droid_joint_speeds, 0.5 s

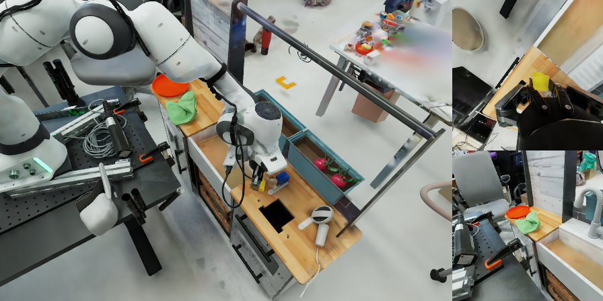R joints -11 64 -23 -84 30 143 1, 592 -357 77, -1 -5 -100, 72 69 -5, 41. Camera 245 -728 927, 30 52 -80, 87 -50 1

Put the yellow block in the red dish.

[0.00, 0.00, 0.00, 0.00, 0.00, 0.00, 0.00, 0.99]
